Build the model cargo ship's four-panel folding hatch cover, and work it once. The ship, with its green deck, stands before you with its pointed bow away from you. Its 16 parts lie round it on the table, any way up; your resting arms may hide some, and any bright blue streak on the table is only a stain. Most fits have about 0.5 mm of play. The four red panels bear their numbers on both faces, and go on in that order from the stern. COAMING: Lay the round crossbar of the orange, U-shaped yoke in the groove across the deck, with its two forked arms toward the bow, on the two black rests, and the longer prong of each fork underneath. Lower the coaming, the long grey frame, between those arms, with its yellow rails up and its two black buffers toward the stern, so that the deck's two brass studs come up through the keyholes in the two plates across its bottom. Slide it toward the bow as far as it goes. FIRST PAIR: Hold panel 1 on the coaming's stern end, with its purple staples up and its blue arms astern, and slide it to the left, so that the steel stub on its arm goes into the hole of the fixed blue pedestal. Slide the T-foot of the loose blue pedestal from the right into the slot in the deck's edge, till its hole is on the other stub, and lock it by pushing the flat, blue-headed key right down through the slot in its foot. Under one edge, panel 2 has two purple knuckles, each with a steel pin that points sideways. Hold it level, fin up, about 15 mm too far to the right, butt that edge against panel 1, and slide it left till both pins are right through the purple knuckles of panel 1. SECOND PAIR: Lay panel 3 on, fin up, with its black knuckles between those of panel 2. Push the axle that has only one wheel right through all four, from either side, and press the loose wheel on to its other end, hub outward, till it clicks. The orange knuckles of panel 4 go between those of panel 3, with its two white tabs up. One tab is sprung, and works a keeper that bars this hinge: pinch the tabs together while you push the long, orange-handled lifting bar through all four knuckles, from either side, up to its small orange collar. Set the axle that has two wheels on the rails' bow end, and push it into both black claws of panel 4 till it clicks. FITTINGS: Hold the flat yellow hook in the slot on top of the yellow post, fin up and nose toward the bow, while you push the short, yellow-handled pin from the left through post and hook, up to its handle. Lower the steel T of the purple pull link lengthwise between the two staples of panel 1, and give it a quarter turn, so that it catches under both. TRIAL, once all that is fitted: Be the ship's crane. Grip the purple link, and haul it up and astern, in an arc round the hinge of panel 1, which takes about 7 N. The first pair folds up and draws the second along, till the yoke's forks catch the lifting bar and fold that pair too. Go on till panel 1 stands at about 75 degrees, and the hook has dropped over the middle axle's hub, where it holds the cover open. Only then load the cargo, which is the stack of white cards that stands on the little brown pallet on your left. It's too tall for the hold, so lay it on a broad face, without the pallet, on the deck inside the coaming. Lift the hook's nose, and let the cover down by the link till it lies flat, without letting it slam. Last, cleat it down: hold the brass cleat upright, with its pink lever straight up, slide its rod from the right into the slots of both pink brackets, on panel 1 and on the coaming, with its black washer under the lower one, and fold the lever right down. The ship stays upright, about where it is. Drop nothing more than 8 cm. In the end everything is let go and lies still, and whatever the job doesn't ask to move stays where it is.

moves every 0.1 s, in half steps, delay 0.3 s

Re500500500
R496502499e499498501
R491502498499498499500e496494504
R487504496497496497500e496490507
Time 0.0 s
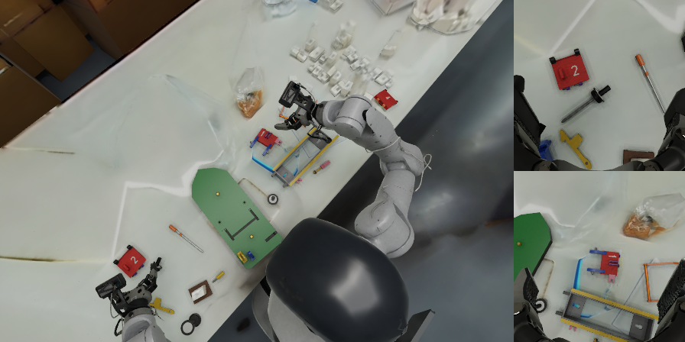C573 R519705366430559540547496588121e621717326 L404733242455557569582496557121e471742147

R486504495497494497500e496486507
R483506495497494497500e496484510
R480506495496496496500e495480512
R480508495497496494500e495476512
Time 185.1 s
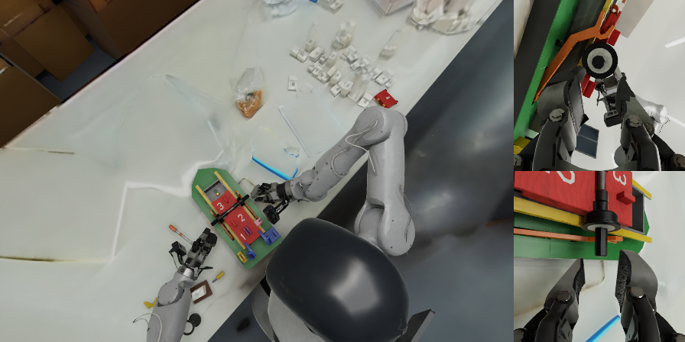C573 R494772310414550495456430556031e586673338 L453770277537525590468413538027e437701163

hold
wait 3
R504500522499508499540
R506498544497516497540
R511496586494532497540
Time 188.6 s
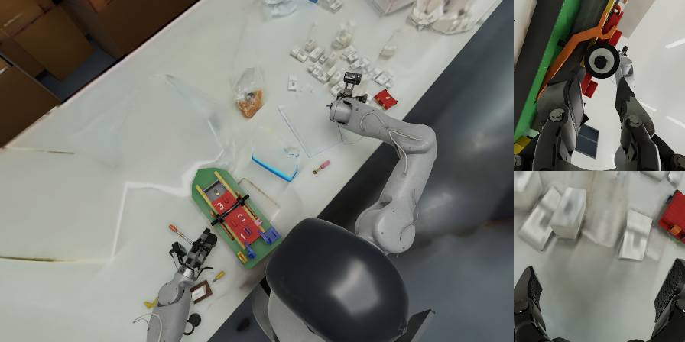C573 R615781427544563565589481459115e622694331 L453771277537526589468413538027e437701163

R586516489509542514500
R556512492506528508500
R537508496504518504500e483500509
R514504499502508504500e486496506
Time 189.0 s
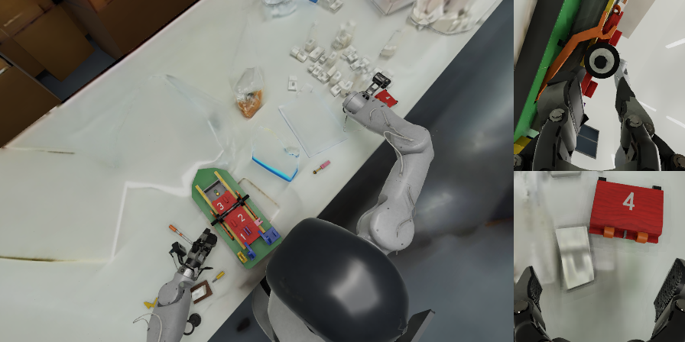C573 R638785424558566548566496425115e620697332 L453771277537526589468413538027e437701163

R504496504
R494498503
R494500503
R496500502
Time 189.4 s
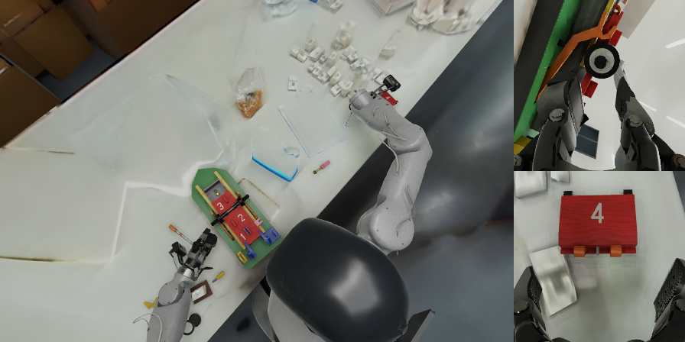C573 R646787423561567542557500418115e619697332 L453771277537526589468413538027e437701163

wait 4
R506512508
R516524515497498500500
R525528517
R528526517
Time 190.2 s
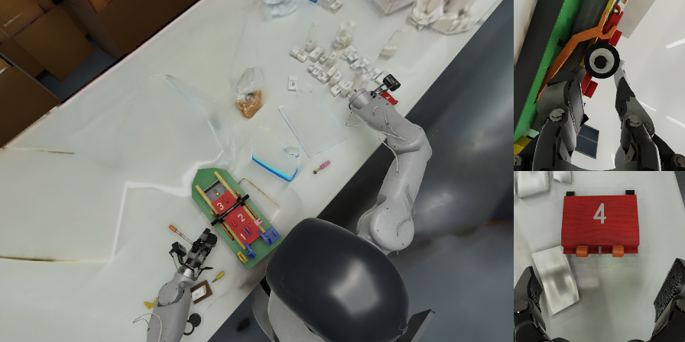C573 R645787424560568542557501418115e618698333 L453771277537526589468413538027e437701163

R522522515
R519520512
R510512507
R504504501
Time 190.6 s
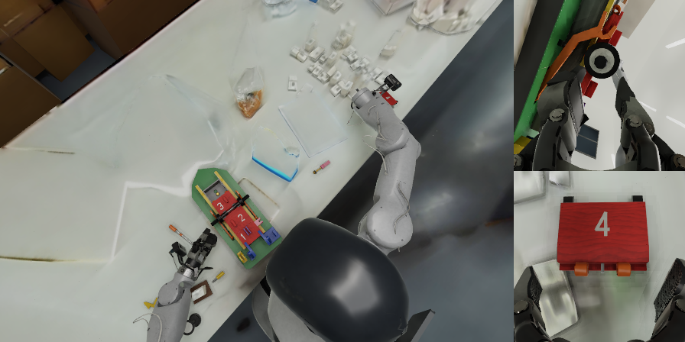C573 R649792427559569542558500418115e611702335 L453771277537526589468413538027e437701163

hold
hold
hold
R499502499500500500460
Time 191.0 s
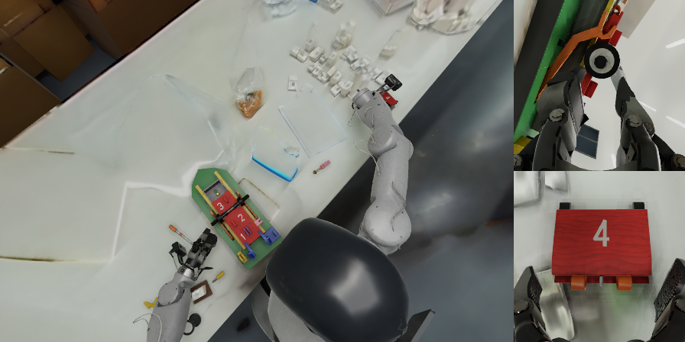C573 R651794429560568542558499418115e608706335 L453771277537526589468413538027e437701163

R500502500500500500460
R500500500501500501460
R500500500501500501460
R500500500499500501460
R500500500499500501460
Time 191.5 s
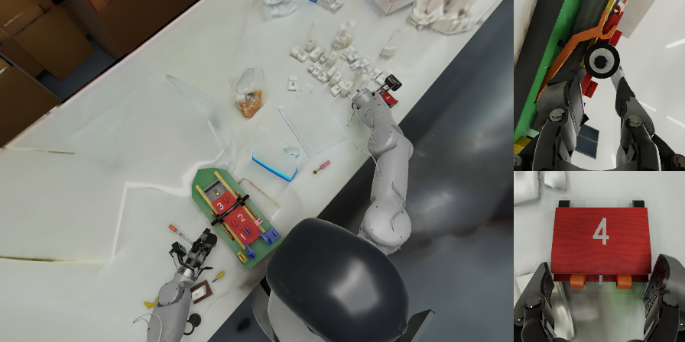C573 R651794429560568542558499418093e608706335 L453771277537526589468413538027e437701163

hold
hold
hold
hold
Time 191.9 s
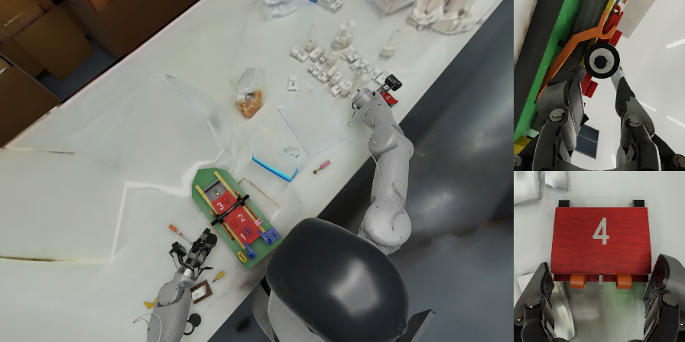C573 R651794429559568542558500419093e608706335 L453771277537526589468413538027e437701164

hold
hold
Le493482523
Le486462544
Le484454559
Le490456561
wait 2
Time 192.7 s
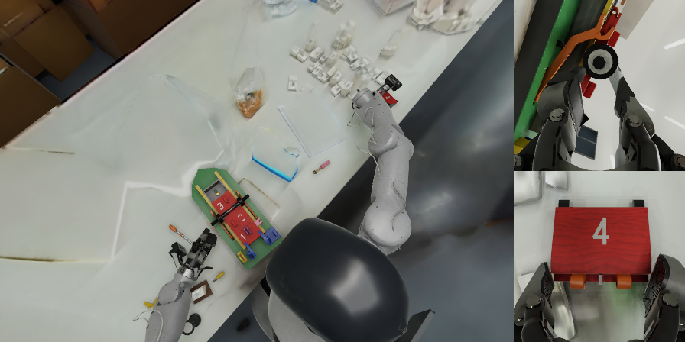C573 R651794429559568542558500419093e608706335 L453771277536525590467413537027e435697168

hold
hold
hold
hold
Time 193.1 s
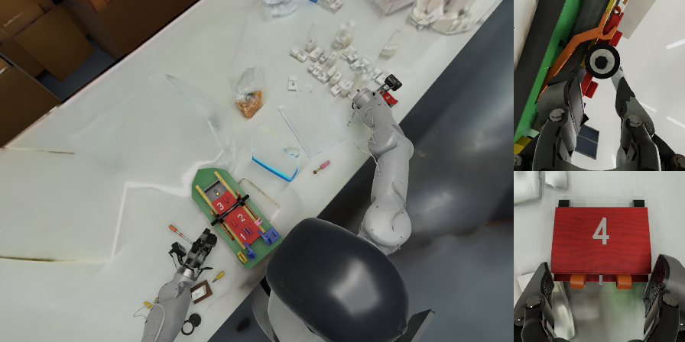C573 R651794429559568542558500419093e608706335 L453771277536526589468413538027e434692175

hold
R501484499
R500470500
R492456506
R482452508
R478462509
R478474509
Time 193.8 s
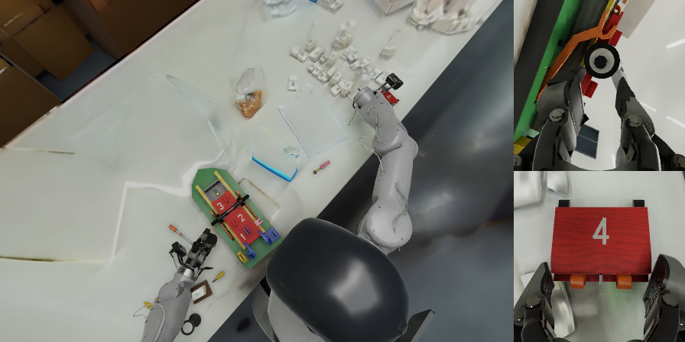C573 R651791428560568542558499419093e610703335 L453771277537526589468413538027e434692175

R487486505
R496494504
hold
hold
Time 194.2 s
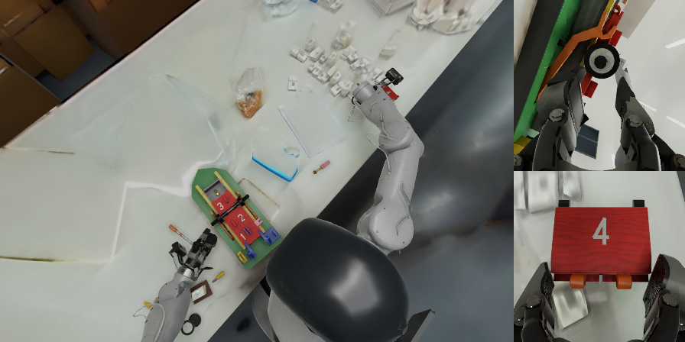C573 R647785429559569542558499419093e613698335 L453771277537526589468413538027e434692175

hold
hold
hold
hold
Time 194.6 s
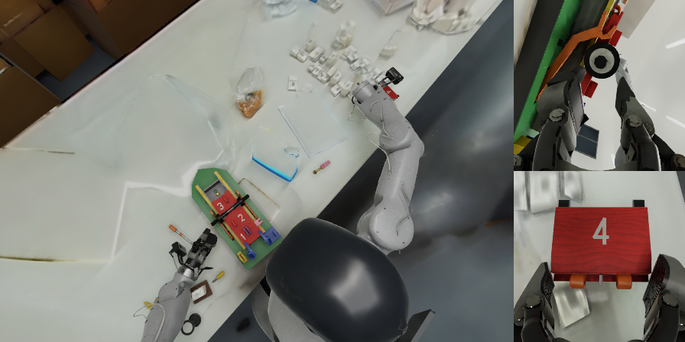C573 R647784430559569542558500418093e613698335 L453771277537526589468413538027e434692175

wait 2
R482492508503494494490 L497492497503500508500
R464484519505488491490 L494484492508500518500
R428474537508476485490 L489472482513502533500
R406464549510466480490 L486462474515502546500
R384458559510460477490 L483452471519502553500
R378454562512458475490 L482448470522502558500e514472429
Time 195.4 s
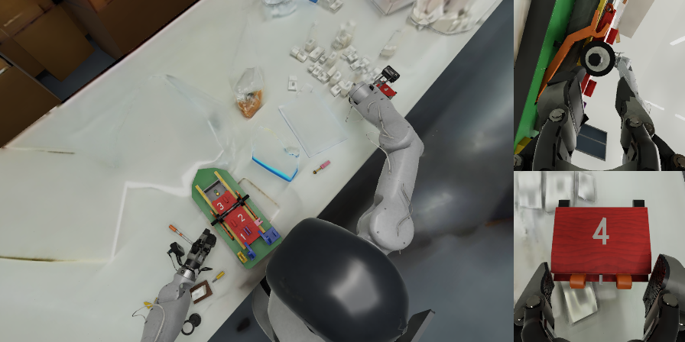C573 R643782433560564548563498422093e612697335 L453768276534525590477409534027e434690173

R372452559513458477490 L480448468522502558500e519486411
R374454552513458477490 L477442471525500558500
R370454541515460478490 L479442473525500558500
R367454530515462481490e455482508 L480444471524500557500
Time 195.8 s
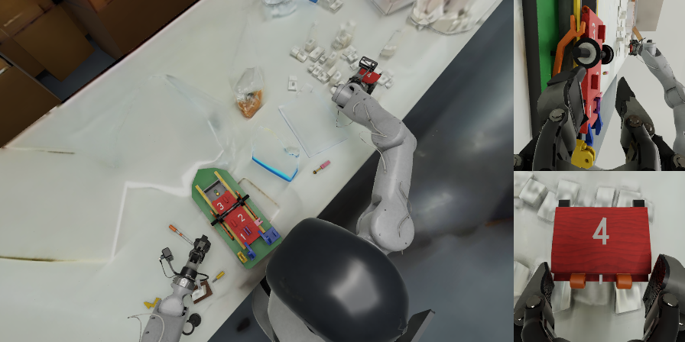C573 R622773445554549569581491442093e605696338 L451759269527525593517404521027e436682163

R362456520515462484490e458480508 L479444470522500558500
R362454515516462482490 L480444471524500557500
R360456513515462484490 L480444471525500556500
R362458512515464484490 L480446474522502556500
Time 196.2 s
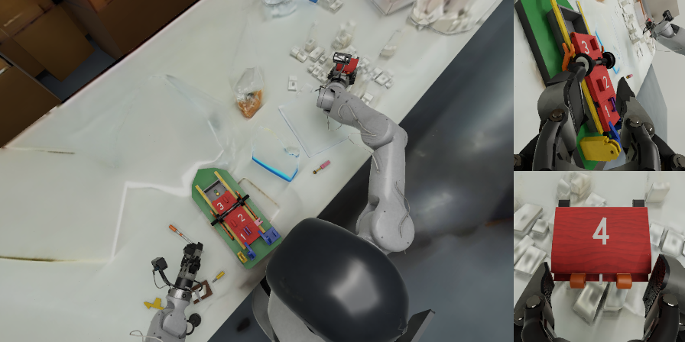C573 R597763454538534586592483466093e597693339 L448748263519519596557418505027e441682147

R362454506516464485490 L489460506517500540500
R361456501516462485490 L496474537512498525500
R362460485516462485490 L512492541505502513500
R364462473516464488490 L511502532
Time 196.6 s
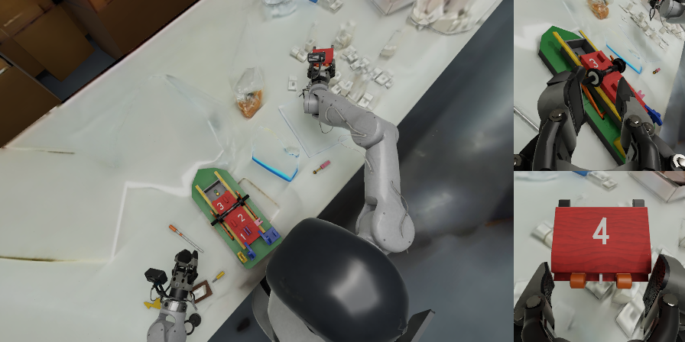C573 R570754457517520596596474488093e589691340 L446739257514510598584446494027e448684135

R365466461515464489490 L505502518
R368466455517464491490 L500502506
R368466452517464491490
R369466453515464489490
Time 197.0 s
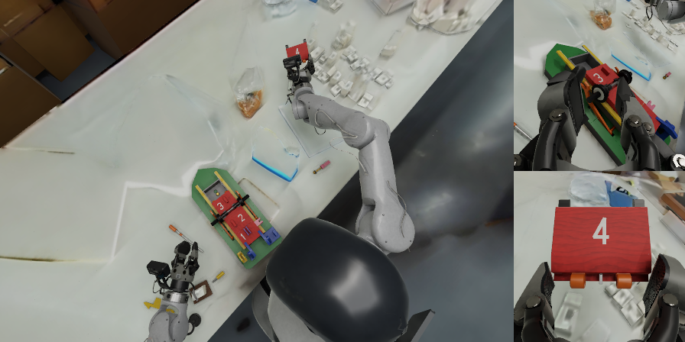C573 R542746455492508599593464510093e582689340 L447737264513508599588454492027e445682140

R368466449515464489490
R369466448517464491490
R374470436517462491490e473498494
R381472426517462491490e477496495
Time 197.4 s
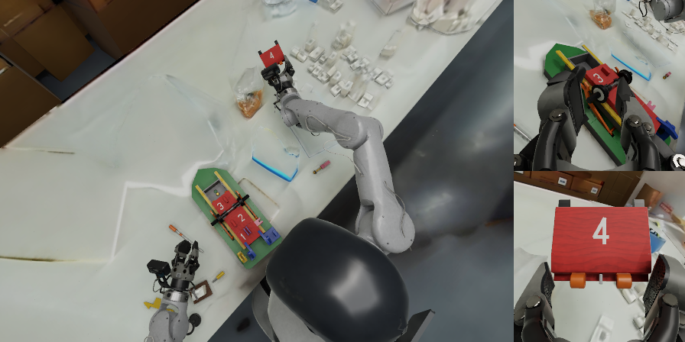C573 R516739446467498595585455528093e575687339 L447737264513508599588454492027e444682141

R393480413515464495490
R395480404515464495490
R401486401515464492490
R399482400515464492490
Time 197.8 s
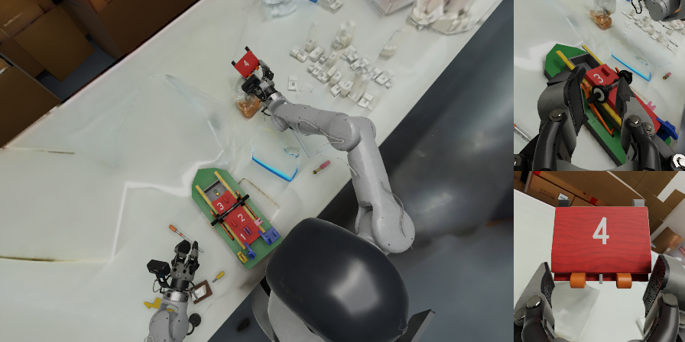C573 R490733433443491582572445544093e569685337 L447737264513508599588454492027e444682141

R401482398515462492490
R399482397517462494490
R409486392517462494490
R414490386515462492490
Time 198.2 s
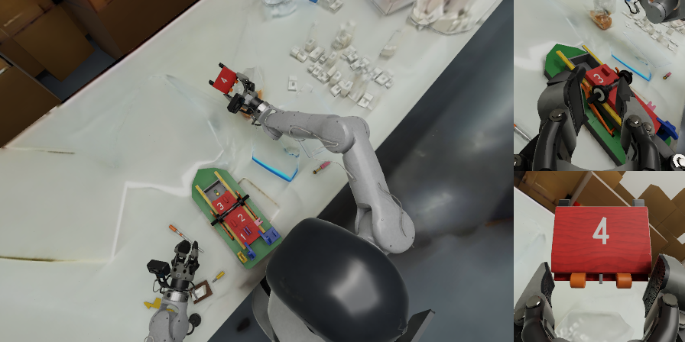C573 R469730413423487563555437554093e564683335 L447737264513508599588454492027e444682141

R429498379514460494490e480492490
R439500371515460495490e484494491
R452504369513462495490
R456504365514460494490
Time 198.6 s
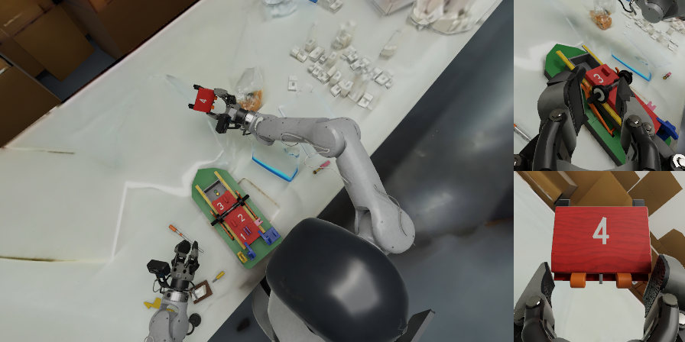C573 R451728391408486538536427559093e557681332 L447737264513508599588454492027e444682141

R456504365515460492490
R457508366514460494490
R464510361514458494490
R473514361515458492490
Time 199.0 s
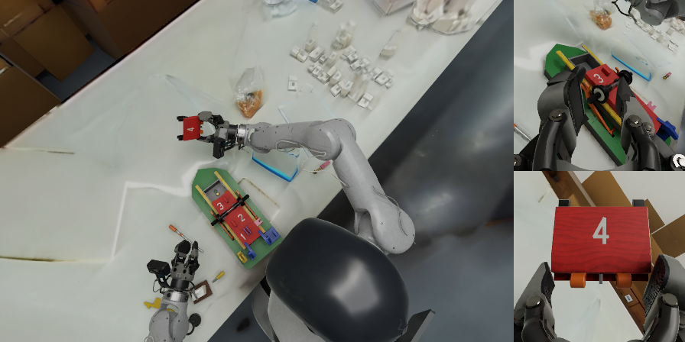C573 R440729364401488509515420558092e552679330 L447737264513508599588454492027e444682141

R490518360515456492490
R504522360515454492490
R518528365515456492490
R525530366514456491490e481490480
